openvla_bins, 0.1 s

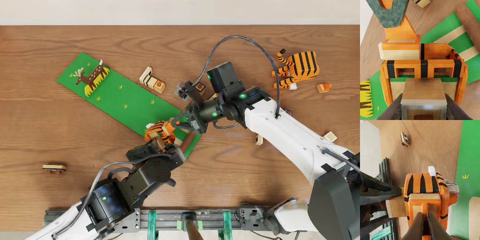R -13 9 632, -85 30 43, 24 -51 83, 5. L -69 72 637, 19 -51 84, 46 80 38, 31. Camera 784, 0 -33 -95

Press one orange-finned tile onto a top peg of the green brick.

129 128 127 128 128 128 0 128 128 128 128 128 128 0
